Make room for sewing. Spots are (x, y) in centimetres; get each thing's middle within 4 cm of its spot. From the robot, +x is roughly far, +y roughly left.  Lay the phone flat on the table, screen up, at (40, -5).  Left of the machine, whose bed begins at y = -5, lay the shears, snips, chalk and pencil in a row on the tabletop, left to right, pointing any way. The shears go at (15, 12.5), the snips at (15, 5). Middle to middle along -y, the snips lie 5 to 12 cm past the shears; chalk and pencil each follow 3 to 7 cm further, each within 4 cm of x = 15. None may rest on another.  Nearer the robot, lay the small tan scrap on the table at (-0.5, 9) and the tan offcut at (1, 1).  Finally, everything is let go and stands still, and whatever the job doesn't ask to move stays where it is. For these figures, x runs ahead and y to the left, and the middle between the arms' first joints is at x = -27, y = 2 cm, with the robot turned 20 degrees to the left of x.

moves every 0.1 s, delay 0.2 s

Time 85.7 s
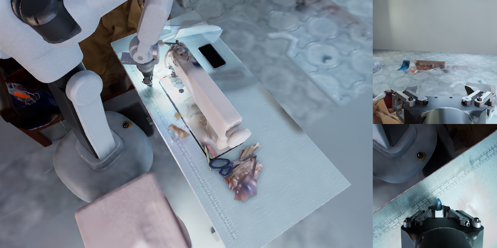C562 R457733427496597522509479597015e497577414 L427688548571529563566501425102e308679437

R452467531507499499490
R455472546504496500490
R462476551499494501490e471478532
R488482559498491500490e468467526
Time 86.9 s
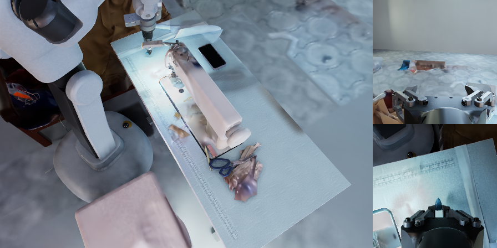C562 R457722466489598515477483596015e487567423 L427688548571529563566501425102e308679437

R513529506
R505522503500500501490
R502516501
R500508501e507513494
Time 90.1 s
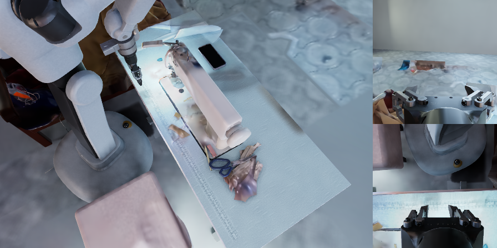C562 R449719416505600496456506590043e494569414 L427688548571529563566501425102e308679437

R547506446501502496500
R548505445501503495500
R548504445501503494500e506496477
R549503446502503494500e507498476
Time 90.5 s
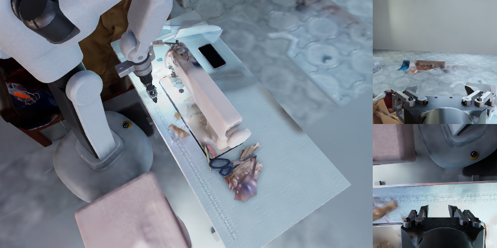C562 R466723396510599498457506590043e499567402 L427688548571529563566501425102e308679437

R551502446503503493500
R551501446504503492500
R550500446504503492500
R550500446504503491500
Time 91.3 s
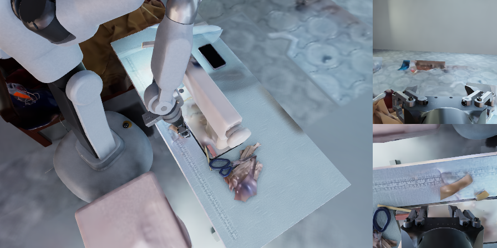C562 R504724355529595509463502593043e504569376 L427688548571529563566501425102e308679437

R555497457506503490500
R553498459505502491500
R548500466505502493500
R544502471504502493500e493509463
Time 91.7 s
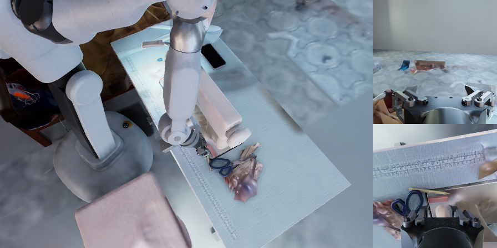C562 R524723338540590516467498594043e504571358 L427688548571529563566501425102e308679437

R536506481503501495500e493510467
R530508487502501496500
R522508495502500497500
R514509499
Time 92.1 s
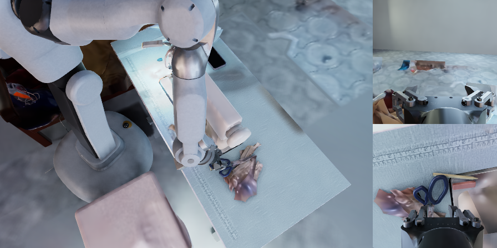C562 R539725328547586519468496595043e502575345 L427688548571529563566501425102e308679437

R505506499
R503502499e497500493
Re497499494
hold
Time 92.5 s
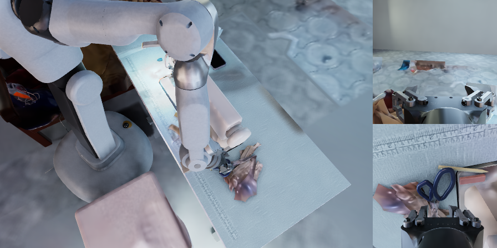C562 R544728327549585521468495595043e501578341 L427688548571529563566501425102e308679437

hold
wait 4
R502502500
R504504499498499499500
R505503500
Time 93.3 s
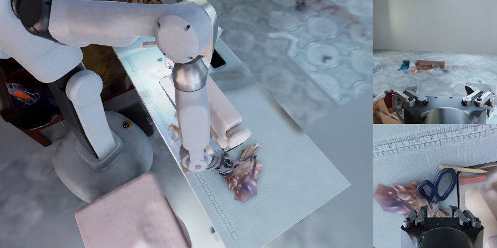C562 R544728327549585521468495595043e500578340 L427688548571529563566501425102e308679437

R504504500
R505505499499500500500e496502491
R504504499498500500500e496501490
R506503502
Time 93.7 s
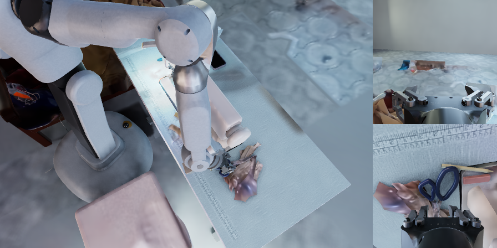C562 R546729327549585519467498594043e500579339 L427688548571529563566501425102e308679437

R505505502
R503504502
R502505501
R502506501
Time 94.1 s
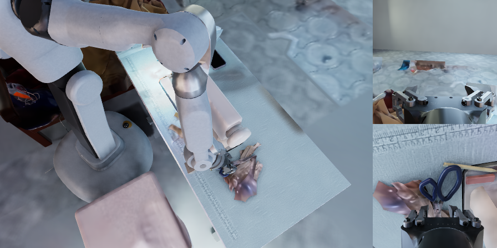C562 R548731327549585518467499595043e499580336 L427688548571529563566501425102e308679437

R502505501e495504489
R503505501e495504488
R500500500
R500500500
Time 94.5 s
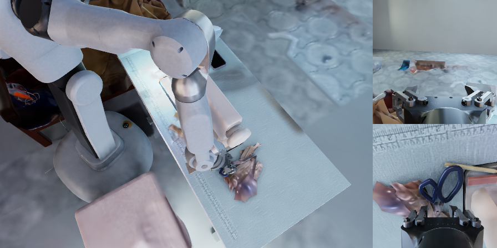C562 R548733327549585518467499594043e498581333 L427688548571529563566501425102e308679437

hold
hold
R499501501500500500460
R499501501500500500460
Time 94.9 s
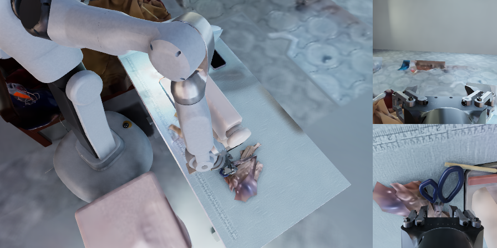C562 R549733327549585518467499595043e498581332 L427688548571529563566501425102e308679437

R498501502500499501468
R498501501500499501477
R499501501500500500477
R499500500500500500477
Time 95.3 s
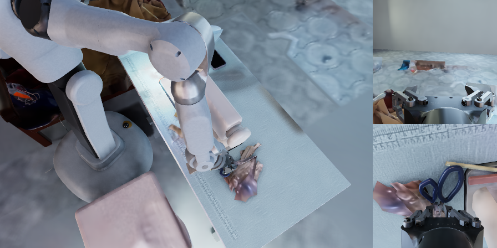C562 R549733327549585518467499594024e498582332 L427688548571529563566501425102e308679437

hold
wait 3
R495493499
R490485498499500501490
R475480496495500502490
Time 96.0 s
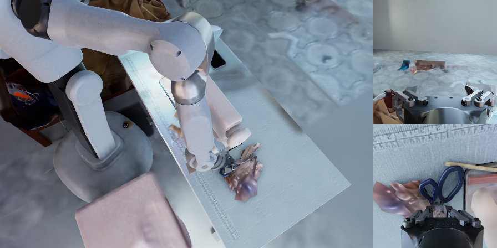C562 R548733327549585518467499594024e498581333 L427688548571529563566501425102e308679437

R464477497493500502490
R445484499491500505490
R436489500489500507490
R433493511488499508490e502483524
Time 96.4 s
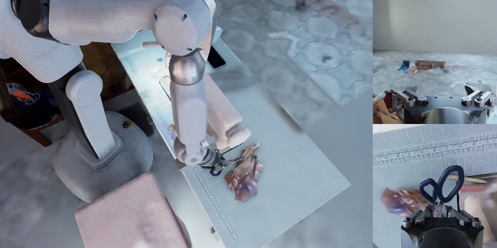C562 R536726325546588511467505594024e500573342 L427688548571529563566501425102e308679437

R434493518487499508490e501485522
R443492537489498507490
R450492550490496507490
R456493559492494506490
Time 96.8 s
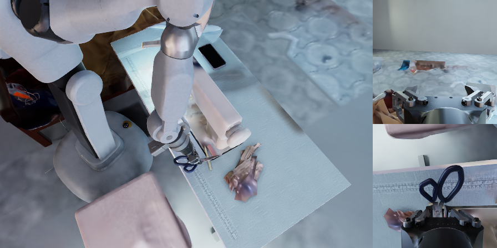C562 R511723328537593494465519592024e501567352 L427688548571529563566501425102e308679437

R461493562494493506490e501495515
R465495564495492505490e501501508
R470495567497492504490
R468497567498491504490
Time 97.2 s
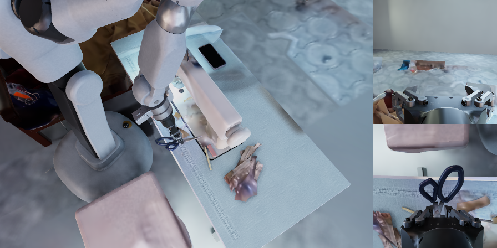C562 R494720349530594484456528585024e503565363 L427688548571529563566501425102e308679437

R468498565498491503490
R465499564499491503490
R464499564500490503490
R462500562501490502490
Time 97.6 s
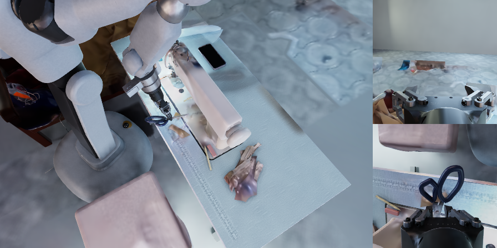C562 R481718374528595483446530579024e505571373 L427688548571529563566501425102e308679437

R462500562503490501490
R461501561504491501490
R463502562504491501490
R466503564505492500490
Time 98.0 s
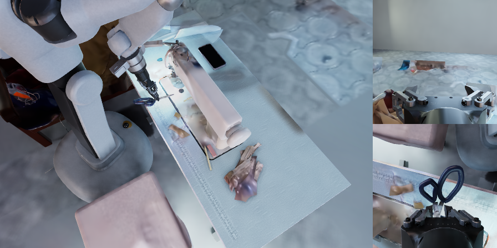C562 R466718397527595487436528571024e505580393 L427688548571529563566501425102e308679437

R469504565507493500490e484521544
R474505566509494500490e485519535
R478505567510496500490
R487504571511497500490
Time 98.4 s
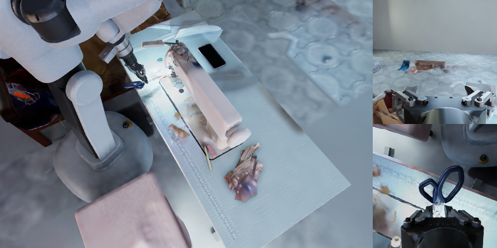C562 R453719422527596498428522565024e499588412 L427688548571529563566501425102e308679437

R495504572512498500490
R505505572513500501490
R511505571512501501490e501509499
R518506566511501501490
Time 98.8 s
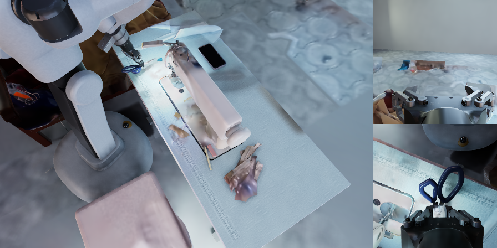C562 R447721448526596513424511564024e495592421 L427688548571529563566501425102e308679437

R519508563511502502490
R520513550509502502490
R519518542507502501490
R514523525504502500490
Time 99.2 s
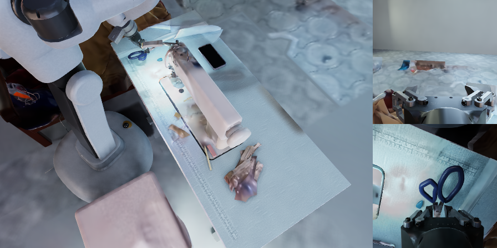C562 R452725473523593527424499565024e495596421 L427688548571529563566501425102e308679437

R509526515
R504521506
R504515504e494506508
R503506504e496500506
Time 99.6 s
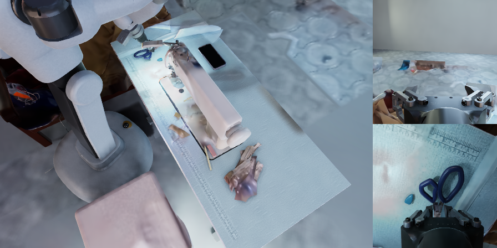C562 R456734481522592531425495566024e494603422 L427688548571529563566501425102e308679437

R504502501
R503500501
R503500502
R503500502
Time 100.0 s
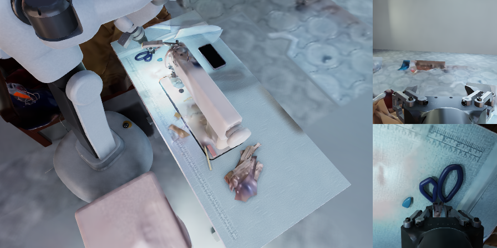C562 R456737482522592532425495566024e493604424 L427688548571529563566501425102e308679437

R503500501
R503500501
R502500501
R502500500
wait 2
R501500500500500500516
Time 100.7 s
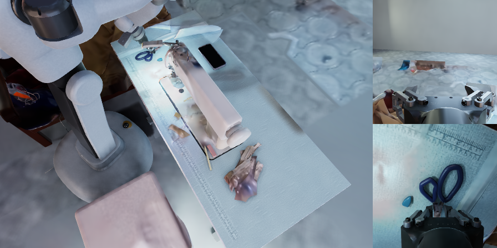C562 R456737483523592532425495566024e493604424 L427688548571529563566501425102e308679437

R501500500500500500516
R501500500500500500514
R499499500500500500505
hold
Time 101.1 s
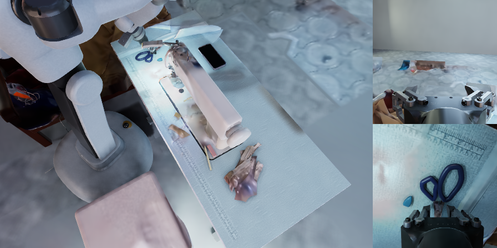C562 R457737482523592532425496567036e493604424 L427688548571529563566501425102e308679437

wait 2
R497491497
R495482494
R488474478498496499500
R481471464496493498500
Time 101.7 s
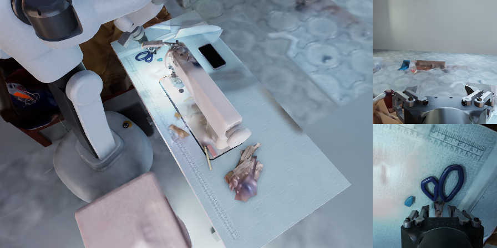C562 R457735481523592531426496567039e493602423 L427688548571529563566501425102e308679437

R476477447493490498500
R476484439492489497500
R482490432490488497500
R485494430490487498500
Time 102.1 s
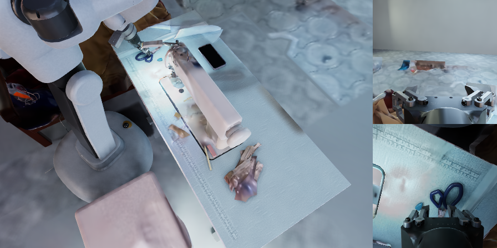C562 R450725466523593528420502560039e494594422 L427688548571529563566501425102e308679437

R500498430490488499500e511493482
R510500429489488500500e516492473
R524502431489490500500
R530502435490490501500
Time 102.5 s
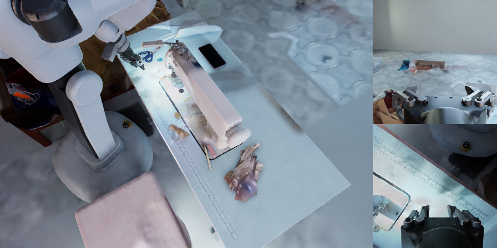C562 R447723439521596519411512543039e496590419 L427688548571529563566501425102e308679437

R537501437491492500500
R540500438492492499500e504468477
R542500439492492499500e500469483
R544499439492492498500
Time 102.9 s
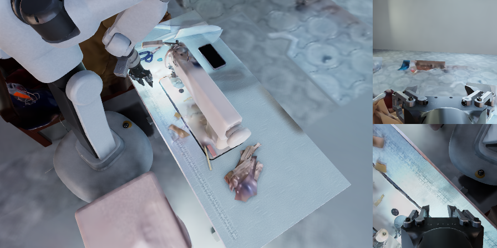C562 R458724414518598510405515528039e501581406 L427688548571529563566501425102e308679437

R544499439494493498500
R542499438495493498500
R543499437497493498500
R543499438498493499500
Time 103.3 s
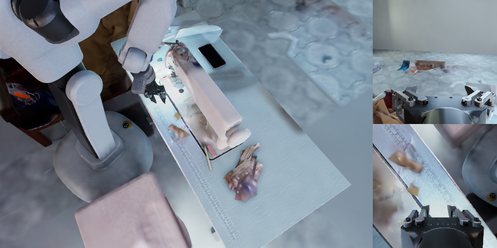C562 R474724391518598504403517514039e501571400 L427688548571529563566501425102e308679437

R545499436499493500500e504499484
R547499439502492500500e507501474
R549500438504491500500
R549501438505492500500
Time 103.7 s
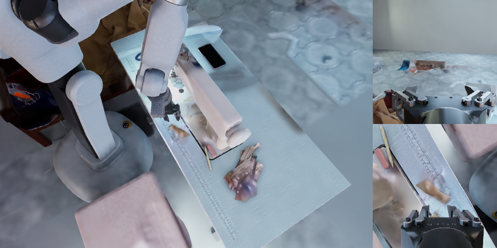C562 R489724368516598507401516503039e502569392 L427688548571529563566501425102e308679437

R548502441505492500500e507505446
R546504444504492501500e504504439
R545505455505493499500
R542507462504493498500
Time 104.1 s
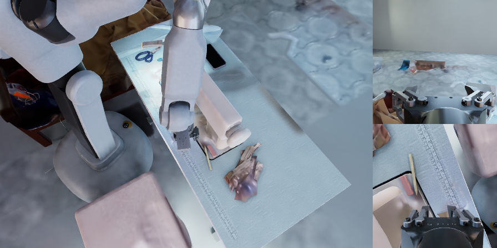C562 R505725346512598517401513491039e505572376 L427688548571529563566501425102e308679437

R531511470502495499500e497509457
R525513476500496499500e494506455
R519512490
R513512498
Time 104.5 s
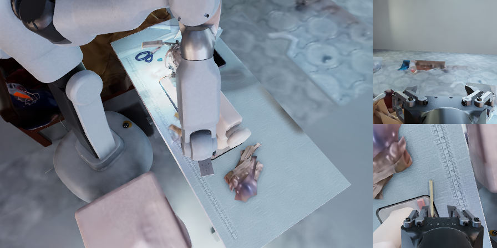C562 R518728332510597522402514484039e505576358 L427688548571529563566501425102e308679437

R505507500e496502483
R501503499e496499487
R502500500
hold
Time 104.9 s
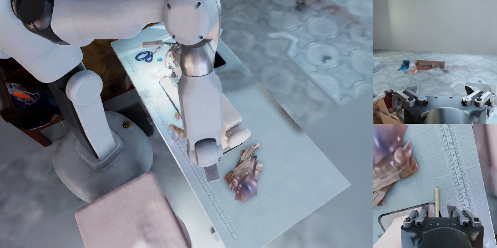C562 R522732331511597523403515483039e504577349 L427688548571529563566501425102e308679437

hold
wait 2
R500503501500499500481
R501506503501499500481
R501508504501499500486e493501479
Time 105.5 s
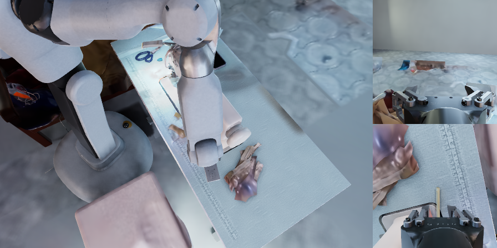C562 R523732331511597523403515483036e503577347 L427688548571529563566501425102e308679437

R500508501e491500476
R502504504
R502504503
R501506503
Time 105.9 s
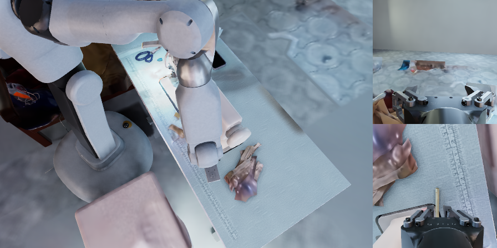C562 R522735331511597523403515481020e501577342 L427688548571529563566501425102e308679437

R501505502e493500484
R500504500500500500489e492500482
R502504502500501499489
R502503501500501499493
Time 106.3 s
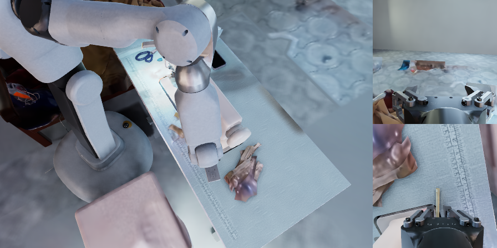C562 R522737332510597523403515481018e500578338 L427688548571529563566501425102e308679437

R500500500500500500500
R500500500
R500495499
R500495498
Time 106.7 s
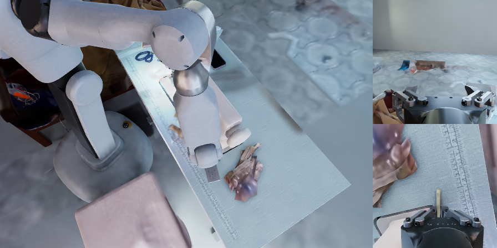C562 R523737331511597523403515481009e499578336 L427688548571529563566501425102e308679437

R500498500
hold
hold
hold
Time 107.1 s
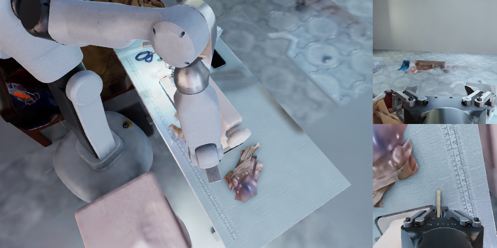C562 R523736331510597523403515481009e499577337 L427688548571529563566501425102e308679437

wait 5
R500502500
R500503500
R500503499
R500502497
R500501497e496499492
R501501498e496499493
